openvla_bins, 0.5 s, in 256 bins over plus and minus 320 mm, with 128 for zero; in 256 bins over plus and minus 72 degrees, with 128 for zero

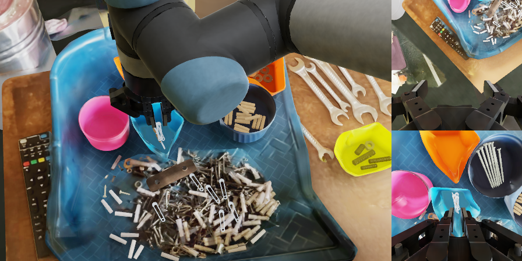R -58 -23 754, 1 48 88, 98 -17 8, 12. L -263 24 482, 0 47 88, 86 44 -24, 85. Camera 742, 0 -47 -88

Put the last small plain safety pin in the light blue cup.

128 123 119 128 128 128 199 128 128 128 128 128 128 255
